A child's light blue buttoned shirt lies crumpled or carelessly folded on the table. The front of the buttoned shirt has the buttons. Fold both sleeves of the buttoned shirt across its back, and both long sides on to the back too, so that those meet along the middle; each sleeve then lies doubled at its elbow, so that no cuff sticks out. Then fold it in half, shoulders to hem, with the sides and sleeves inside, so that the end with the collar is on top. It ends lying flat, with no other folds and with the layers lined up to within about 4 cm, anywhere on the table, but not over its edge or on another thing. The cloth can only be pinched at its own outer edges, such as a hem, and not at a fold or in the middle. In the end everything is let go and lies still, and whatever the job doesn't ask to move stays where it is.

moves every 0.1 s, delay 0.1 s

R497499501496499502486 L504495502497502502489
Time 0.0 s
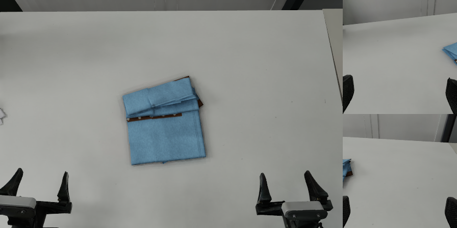C570 R569680278496528596600498505100 L424681281501532595599513495100

R493497503492497503486 L507490504494505504489
R483494509483495506479 L518477513487512508484
R475490516476493508485 L528467521482518510489
R466494525471493508479 L539466534479524513484
R460499531469494507485 L544471543478527514489
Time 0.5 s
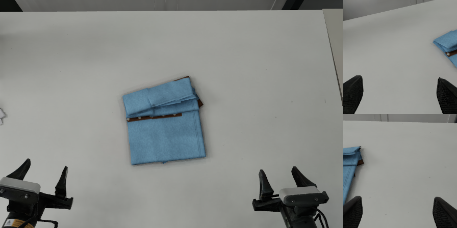C570 R563679281487547587599506511070 L430673285508548588596520480077

R453511534469497503479 L549484548479528512484
R450519536470498498485 L553492549481529510488
R448530533473499495478 L555503548483528508483
R447537530475499492484 L556510547484528507488
R451542522479500491487 L557519544485527505484
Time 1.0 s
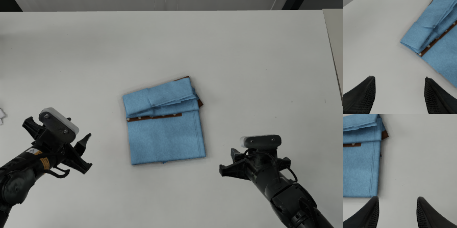C570 R541688296483583554598513512032 L451670308528575560573523436047

R456544516483501491494 L557525541486527504489
R465537511488501492500 L557531536488526502484
R472532508491500492500 L557535532489526502488
R482523505494500494500 L556540526490525501491
R489516503496500495500 L556544522490525500500
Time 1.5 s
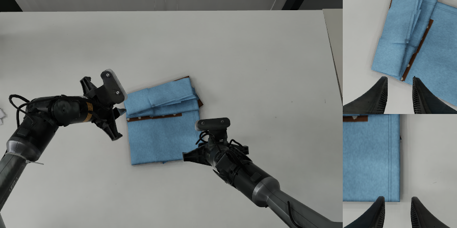C570 R526703300492593537599504511027 L472684324540585533545513411024

R495508502498500497500 L552545516491523499500
R498503502 L548545511491521498500
R500501502 L540538505493517497500
R500500502 L534531502494514497500
R500500502 L525520499496510497500
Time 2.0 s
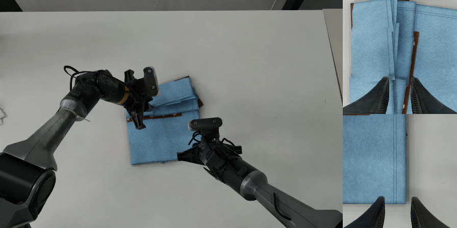C570 R524705300494593535599503510027 L488703331547588512520503402023

L519512498497508498500
L512504497498505498500
L509500496498503498500
L507498496
L506497496
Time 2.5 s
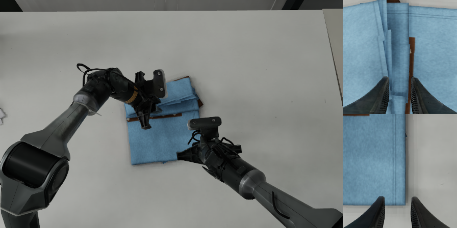C570 R524705300495594535599502511027 L491707331548588508515501401023

L506497496
L506498496
L505498497
L503499498
L502500499
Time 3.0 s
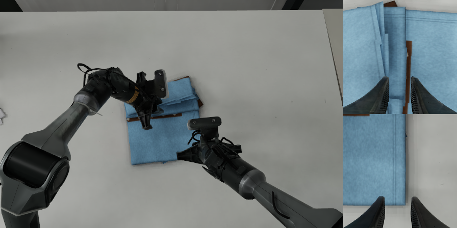C570 R524705300494593535599502511027 L493706330549587507514500401023

hold
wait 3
R502507506 L507505499
R504514511 L514511497501501500500
R502523513 L515519499501500500495
R500528513501498501500 L513525503501498500495
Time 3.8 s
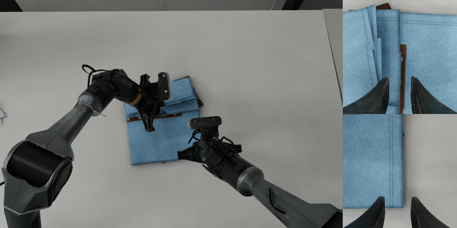C570 R525709302496594534599501510027 L496709328549587504512498401021

R498524508502498501500 L506522505
R500518503 L501518505
R501511500 L499510503
R501506499 L499506502
R501503499500500501474 L498504502501499500482
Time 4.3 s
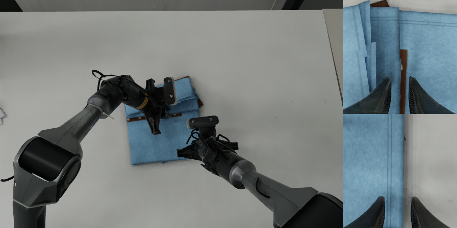C570 R525716304495593536599501512027 L498715329549587505513499401018

R501502498500500501474 L498503501501499500482
R501502498500500501488 L498503501501499500494
R501503498 L498503501
R501502499 L498502502
L499501501
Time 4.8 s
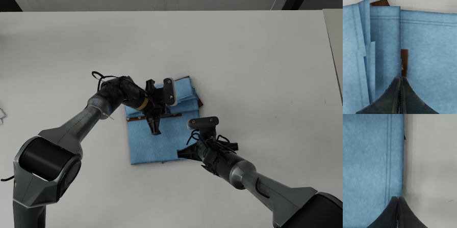C570 R525716304494593536599501512000 L498716329550587506513499401000

L499500501
hold
hold
hold
hold
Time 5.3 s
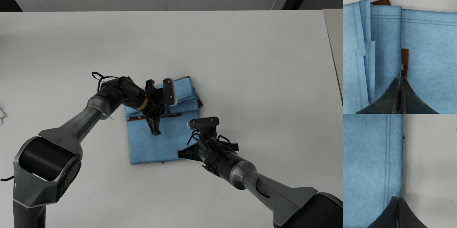C570 R525716304494593536599502512000 L498716329550587506514500401000

hold
hold
R500500500500500500524 L500500500500500500521
R500500500500500500524 L500499500500500500521
R500500500500500500516 L500499500500500500514
hold
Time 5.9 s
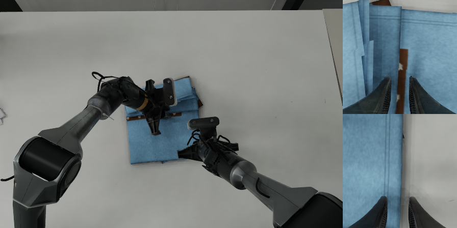C570 R525716304494593536599502512023 L498716329550587506514499401020

hold
hold
hold
hold
hold
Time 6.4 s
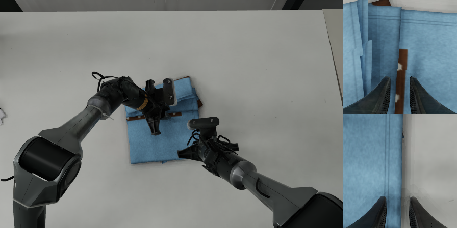C570 R525716304494593536599502512023 L498716329550587506514499401020

R500502500 L500502501
R499505500 L500505502
R499506500 L500507502
R499507499 L500508502
R499505499 L500507502
R499503499 L500505502
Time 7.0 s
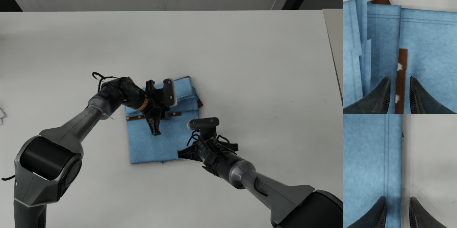C570 R525718304494593536599502511023 L498717329550587506513499401020

R499502499499499500477 L500503502500500500480
R499501499499499500477 L500503502500500500480
R499502499499499500489 L500503502500500500493
R499501500500500500489 L500503502
R499500500500500500489 L500502502
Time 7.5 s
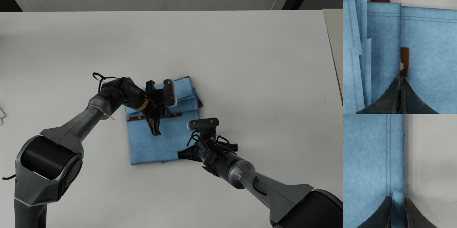C570 R525718304494593535599502512012 L498718329550587506513499401000

L500501502
hold
hold
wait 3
L499493499500501500514
L499486499500501499509
